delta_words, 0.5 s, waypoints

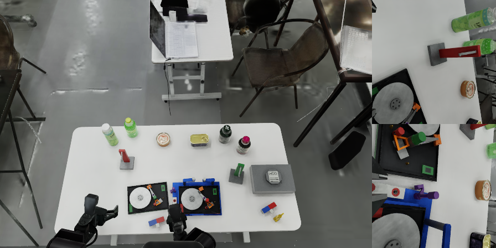R -62 1389 317, -16 64 75, 98 -1 21, 18. L -362 1283 321, 19 67 72, 97 0 -25, 105. Camera 1437, 0 87 49, 100 0 0

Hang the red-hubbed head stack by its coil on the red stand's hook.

R right 1 up 18 tipaway 0 close 1 L right 30 down 4 away 2 cw 1 close 40
